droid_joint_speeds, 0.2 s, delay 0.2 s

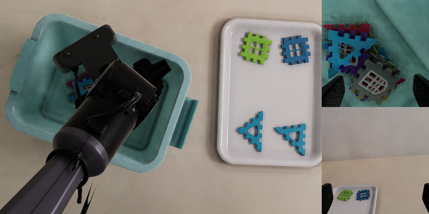R joints -3 -1 0 5 12 1, 188 -282 225, 99 11 -12, 9 -99 -12, 100. L joints -34 111 -69 8 50 -70, 319 130 58, 9 7 -99, 57 -82 -1, 77. Camera 264 103 729, 5 -6 -100, 3 -100 7

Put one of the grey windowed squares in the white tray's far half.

[0.00, 0.00, 0.00, 0.00, 0.00, 0.00, 0.00, 0.02, 0.01, 0.01, -0.05, -0.03, 0.05, 0.24]
